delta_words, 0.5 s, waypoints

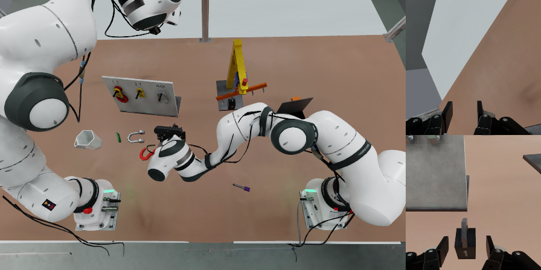R -155 908 378, 9 61 79, 99 0 -11, 57. L -269 588 755, -50 70 50, 49 71 -50, 38. Camera 935, -1 93 36, 100 1 0

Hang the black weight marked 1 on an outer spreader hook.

R left 1 down 4 away 2 tipaway 0 L close 1
